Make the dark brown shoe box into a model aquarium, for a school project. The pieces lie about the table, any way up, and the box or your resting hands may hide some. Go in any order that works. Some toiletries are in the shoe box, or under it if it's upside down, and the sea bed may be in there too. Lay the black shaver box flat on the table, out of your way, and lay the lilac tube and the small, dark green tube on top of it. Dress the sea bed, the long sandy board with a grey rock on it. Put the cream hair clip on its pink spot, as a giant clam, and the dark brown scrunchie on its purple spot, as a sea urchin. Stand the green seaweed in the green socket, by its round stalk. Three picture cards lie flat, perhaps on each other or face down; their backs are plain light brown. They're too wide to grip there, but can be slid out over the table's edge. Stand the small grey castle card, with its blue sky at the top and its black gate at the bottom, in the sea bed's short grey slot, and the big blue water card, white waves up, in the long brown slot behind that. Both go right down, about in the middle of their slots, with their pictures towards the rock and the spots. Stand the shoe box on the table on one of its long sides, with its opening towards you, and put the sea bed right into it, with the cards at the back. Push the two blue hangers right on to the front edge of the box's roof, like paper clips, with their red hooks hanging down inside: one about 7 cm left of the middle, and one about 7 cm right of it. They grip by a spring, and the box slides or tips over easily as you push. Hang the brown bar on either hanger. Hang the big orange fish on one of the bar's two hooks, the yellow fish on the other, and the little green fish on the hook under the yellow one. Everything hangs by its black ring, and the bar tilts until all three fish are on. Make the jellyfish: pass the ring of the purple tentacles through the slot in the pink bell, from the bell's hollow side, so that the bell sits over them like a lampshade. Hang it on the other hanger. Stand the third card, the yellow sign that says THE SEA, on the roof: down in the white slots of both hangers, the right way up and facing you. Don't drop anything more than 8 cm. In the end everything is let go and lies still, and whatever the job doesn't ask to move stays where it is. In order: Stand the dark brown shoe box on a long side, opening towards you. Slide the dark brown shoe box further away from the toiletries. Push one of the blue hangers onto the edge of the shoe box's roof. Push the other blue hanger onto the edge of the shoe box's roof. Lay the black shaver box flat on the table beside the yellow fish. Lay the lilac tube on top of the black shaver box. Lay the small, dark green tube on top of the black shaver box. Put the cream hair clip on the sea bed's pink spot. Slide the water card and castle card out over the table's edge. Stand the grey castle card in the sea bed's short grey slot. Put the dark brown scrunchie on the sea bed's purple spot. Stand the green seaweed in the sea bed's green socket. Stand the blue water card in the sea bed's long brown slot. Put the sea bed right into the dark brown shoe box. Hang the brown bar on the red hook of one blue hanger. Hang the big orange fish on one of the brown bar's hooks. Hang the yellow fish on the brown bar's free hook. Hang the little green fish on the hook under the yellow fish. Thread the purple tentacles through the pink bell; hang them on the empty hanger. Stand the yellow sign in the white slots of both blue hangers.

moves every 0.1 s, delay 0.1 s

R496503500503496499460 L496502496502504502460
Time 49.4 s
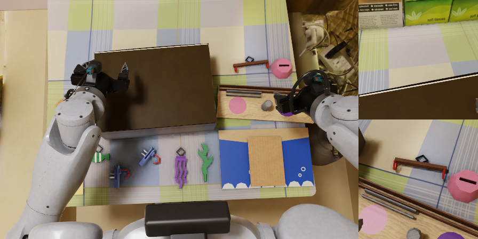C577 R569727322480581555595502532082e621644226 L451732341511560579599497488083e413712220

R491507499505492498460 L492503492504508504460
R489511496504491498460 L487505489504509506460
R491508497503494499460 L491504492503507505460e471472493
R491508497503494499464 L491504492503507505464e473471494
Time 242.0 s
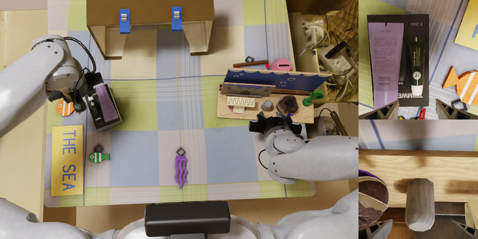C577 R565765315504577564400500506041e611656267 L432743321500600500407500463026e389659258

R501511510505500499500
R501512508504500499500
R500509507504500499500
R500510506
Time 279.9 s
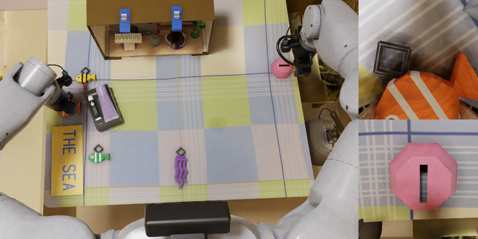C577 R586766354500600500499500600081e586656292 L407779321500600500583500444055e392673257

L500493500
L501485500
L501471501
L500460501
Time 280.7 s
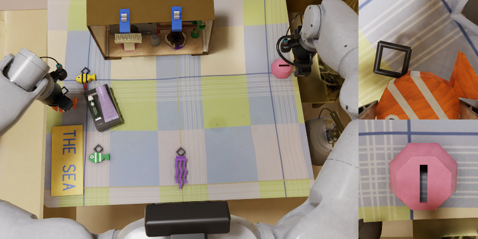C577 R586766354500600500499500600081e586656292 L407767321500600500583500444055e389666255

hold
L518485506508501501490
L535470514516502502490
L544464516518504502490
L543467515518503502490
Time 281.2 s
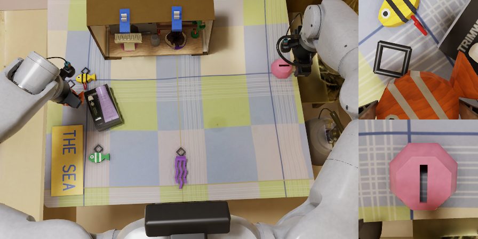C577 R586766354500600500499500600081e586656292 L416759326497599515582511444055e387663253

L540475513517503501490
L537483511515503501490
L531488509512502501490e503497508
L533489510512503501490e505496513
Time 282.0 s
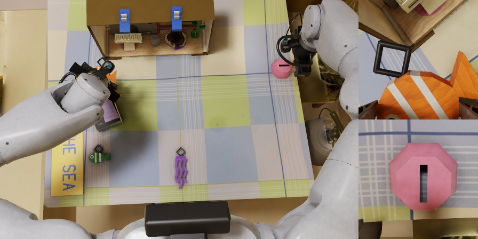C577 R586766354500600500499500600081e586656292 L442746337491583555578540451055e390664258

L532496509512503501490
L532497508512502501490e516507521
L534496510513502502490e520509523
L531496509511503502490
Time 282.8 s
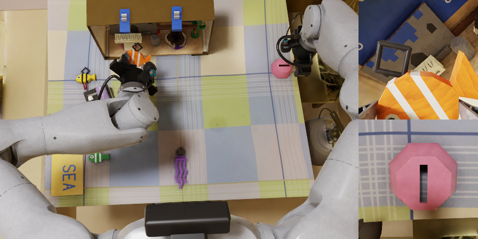C577 R586766354500600500499500600081e586656292 L466741348490556582572561467055e404675273

L532500511514501502490
L530503508511502502490
L530504509511502502490
L532505511513502502490
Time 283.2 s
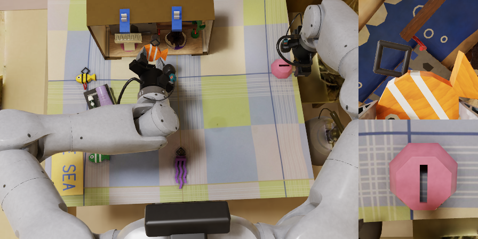C577 R586766354500600500499500600081e586656292 L478740353490539591569569478054e414682278

L530506508511502501490e529527501
L529509508511501501490e530529496
L529513510512501501490
L528513509511501502490
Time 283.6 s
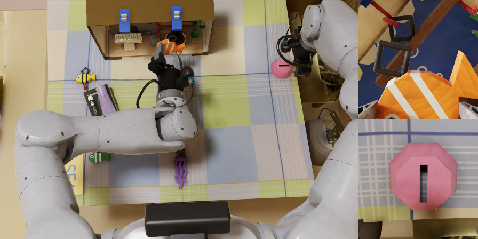C577 R586766354500600500499500600081e586656292 L490742357492522597567574489054e426691280

L516508504506501502490
L514507503505501501490e515517491
L514507505507501500490e517519489
L512511503505500500490
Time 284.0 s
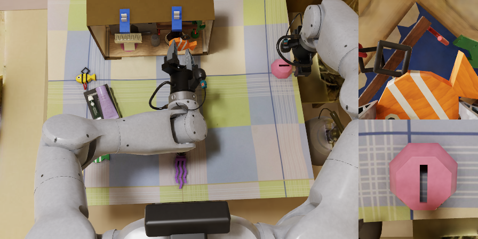C577 R586766354500600500499500600081e586656292 L498744360494510599565576497054e436697279

L510507504504500500490
L509506503503500501490
L508505502503500501490e510511491
L508504501e508512490
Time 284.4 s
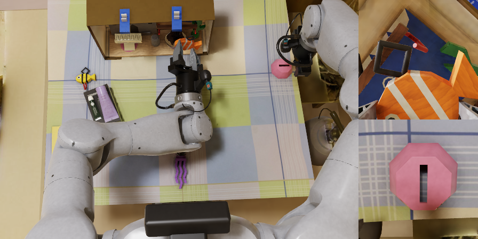C577 R586766354500600500499500600081e586656292 L502747362494504600564577501054e443701278

L504506501501500500490
L505504502503500500490
L506504503
L505502501
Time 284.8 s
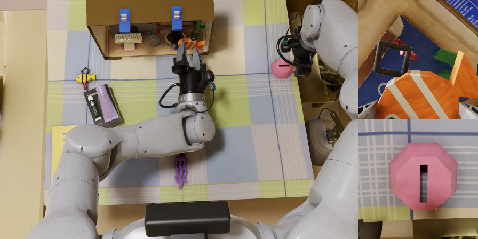C577 R586766354500600500499500600081e586656292 L504748363494500600563577504054e446704275

L502500500e501504495
Le499504495
L498502500
hold
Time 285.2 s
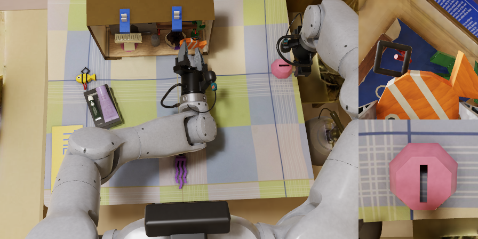C577 R586766354500600500499500600081e586656292 L504748363494500600563577504054e447706274

hold
L500501502501501500490
L499502505
L499502508
L501500510
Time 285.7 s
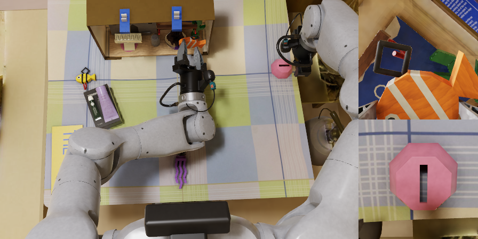C577 R586766354500600500499500600081e586656292 L504749364494499600563577504054e448706274

L501502510
L501504510e507505495
L501506509e509506494
L499510507
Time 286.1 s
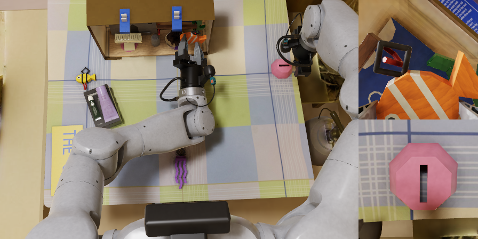C577 R586766354500600500499500600081e586656292 L504750368495499600563577504054e450706274

L497510504501500498490
L495511502501500496490
L491513500500500494490
L490511499500500493490
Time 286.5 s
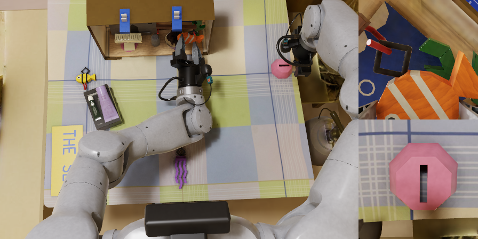C577 R586766354500600500499500600081e586656292 L503754370495498600567574505054e453707272

L488509500500500494490
L489507500500500495490
L491505500500500496490
L494503500
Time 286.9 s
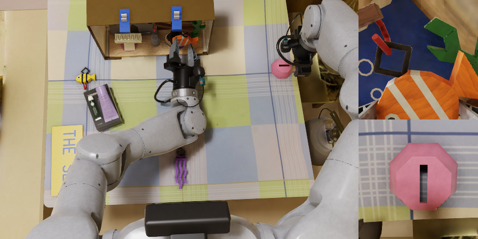C577 R586766354500600500499500600081e586656292 L499758370495498600573568505054e451709271

L495502501500500497490
L495502500500500496490
L493503500500500496490
L492503500499500496490
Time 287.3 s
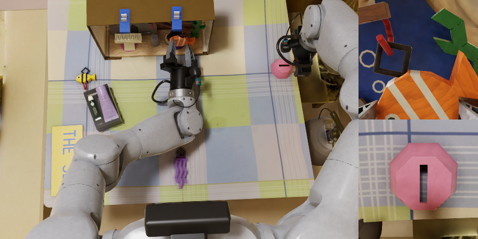C577 R586766354500600500499500600081e586656292 L497758370495498600576565505054e450709270

L494502500499499497490
L498501500e499503496
hold
hold
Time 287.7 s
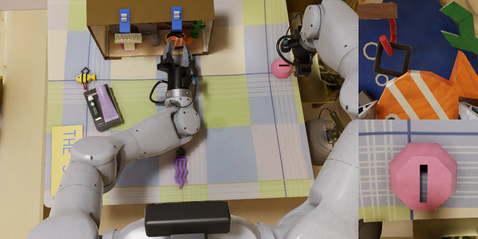C577 R586766354500600500499500600081e586656292 L495759370495499600578563505054e449709270

hold
hold
L500500500500500500514
L500500500500500500514
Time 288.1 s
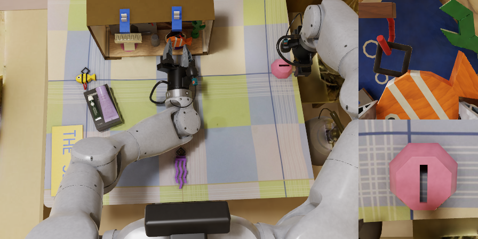C577 R586766354500600500499500600081e586656292 L495759370494499600578563505055e449710269

L500500500500500500511
hold
hold
hold
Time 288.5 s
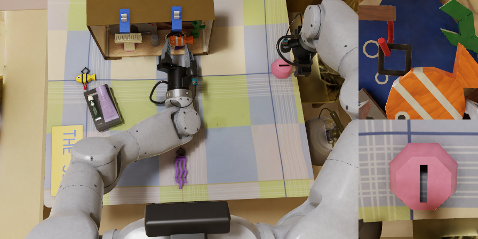C577 R586766354500600500499500600081e586656292 L495759370494499600578563505067e449710269

hold
L500500488
L500500477
L493496473495499498514
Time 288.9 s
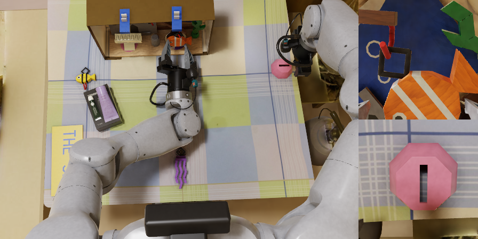C577 R586766354500600500499500600081e586656292 L495759367494499600578563506067e446710269

L484489474490498496513
L475481484487496493507
L470477491484494493500e455492490
L469477495484494493500e461492489
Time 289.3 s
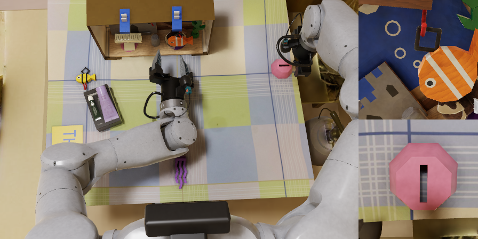C577 R586766354500600500499500600081e586656292 L488755358490516598581559499080e431708266

L468482495484493491500
L468488495483494492500
L469490495484494493500
L468493495484494493500
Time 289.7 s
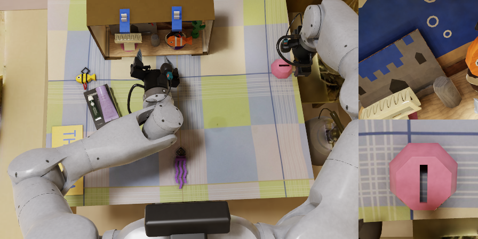C577 R586766354500600500499500600081e586656292 L475750355484542590588548493080e418704261

L469496495484494493500
L468498496484493493500
L469499495484493493500
L468499496484494493500
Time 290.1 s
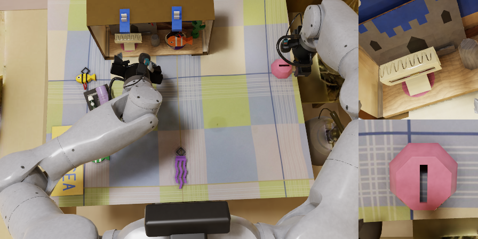C577 R586766354500600500499500600081e586656292 L463750351483565574593535491080e410700259

L468499496484494494500
L467500497484493494500
L466501497484493494500
L465503497485493494500
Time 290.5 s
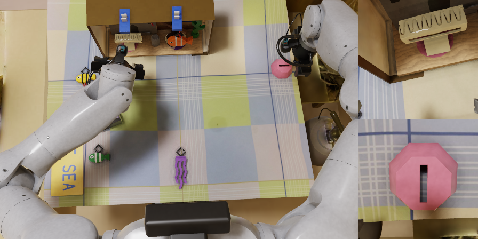C577 R586766354500600500499500600081e586656292 L451752348486583554597522491080e405695258

L466505497485493494500e486474509
L467511496483493494500e488472512
L462512498484493496500
L467516497485493495500
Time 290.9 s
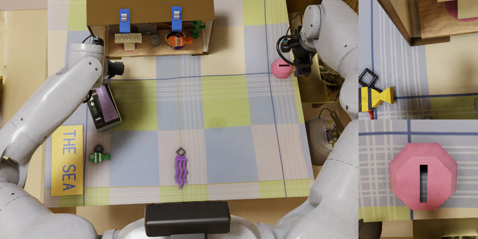C577 R586766354500600500499500600081e586656292 L439756345492595531599510496080e401687261

L473518497487494496500
L480515498489496496500e500484513
L486513498491497497500e498477515
L482509500494497500500
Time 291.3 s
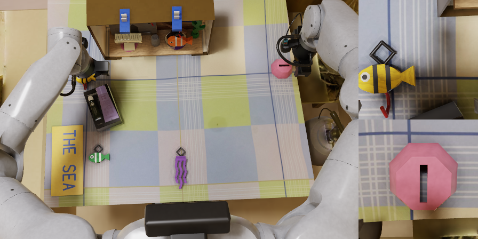C577 R586766354500600500499500600081e586656292 L430763342499599512600501501080e401683265

L487507500495497499500
L491507498496498499500
L492505499497499500500
L494505499497499499500e502487509
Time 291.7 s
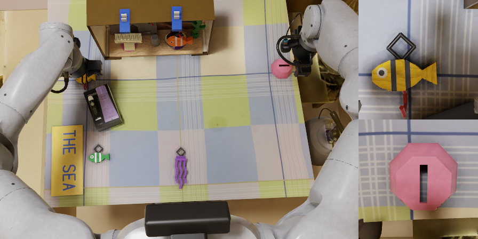C577 R586766354500600500499500600081e586656292 L425766342500600505600500505080e401677269

L494504500497499499500
L492504500497499500500
L494505499497499500500
L495503500
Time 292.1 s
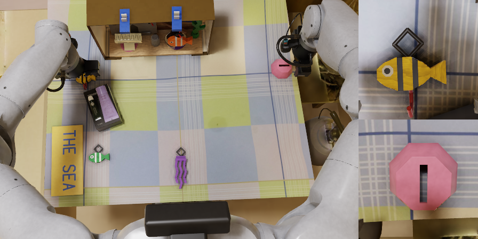C577 R586766354500600500499500600081e586656292 L423768341502600501600498506080e402674272

hold
Le500494503
Le500494502
hold
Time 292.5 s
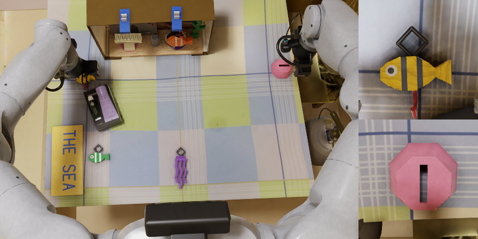C577 R586766354500600500499500600081e586656292 L423769341502600500600498506080e403672273

hold
hold
L500509507
L500519514500499500500
L501522509
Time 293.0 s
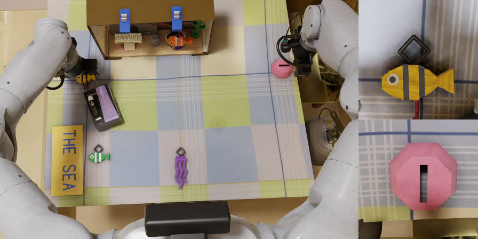C577 R586766354500600500499500600081e586656292 L422771344502600501600498507080e404672275

L501520504e515502511
L500515501e510498509
L497510500
L499505500500499500460
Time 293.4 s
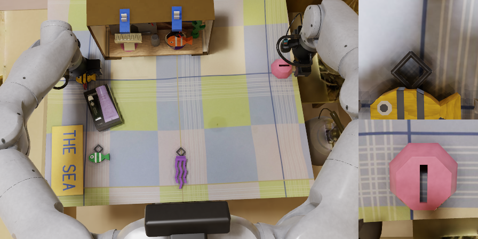C577 R586766354500600500499500600081e586656292 L423778345502600500600498507080e410675279

L499503499500499500460
L499501500500500500460
L499501500500500500460
L499501499500500500460
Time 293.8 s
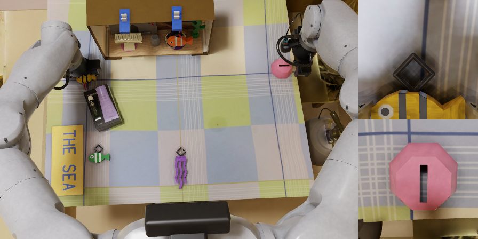C577 R586766354500600500499500600081e586656292 L423779346502600500600498508062e410675279

L500501499500500500460
L500495499
L500489499
L499476500e492479501
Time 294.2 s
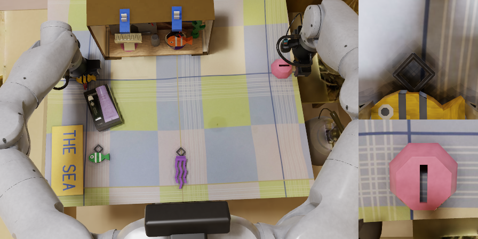C577 R586766354500600500499500600081e586656292 L423778345502600500600498508062e410674279

L500468500e490472500
L496478502
L498493501
L499501498
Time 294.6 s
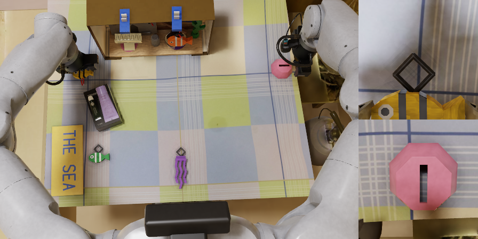C577 R586766354500600500499500600081e586656292 L423769346503600501600497508062e406667278

L499501498
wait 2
L496495501508500501490
L492490503516500502490
L496486501519500501490
L503486500519500500490
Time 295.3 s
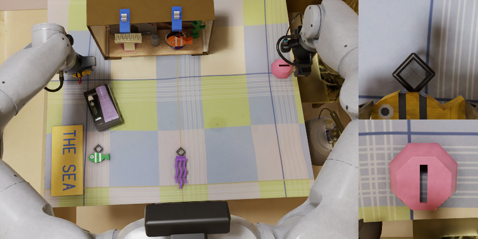C577 R586766354500600500499500600081e586656292 L421767347500599516600499508062e400665272

L511486498519501500490
L515486498519501501490
L521487497519501500490
L523488497519500500490
